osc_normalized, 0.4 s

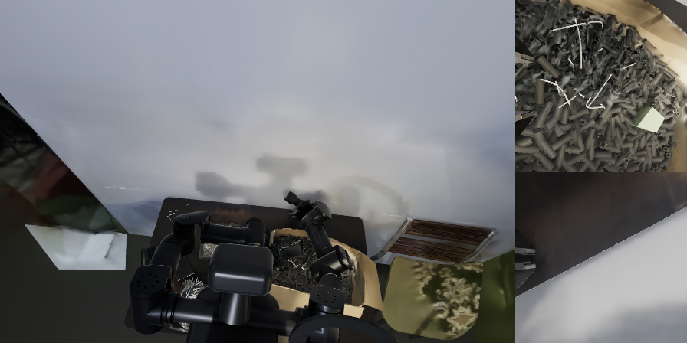R 576 -201 32, 28 35 -89, 89 -46 10, 8. L 284 -159 139, 17 -45 -88, -98 -20 -9, 47. Camera -82 -44 1357, 57 4 -82, 11 -99 3

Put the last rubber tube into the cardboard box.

[-0.154, -0.077, 0.380, -0.082, 0.135, 0.101, 1.00, 0.230, 0.321, 0.291, 0.111, 0.035, -0.006, 0.09]
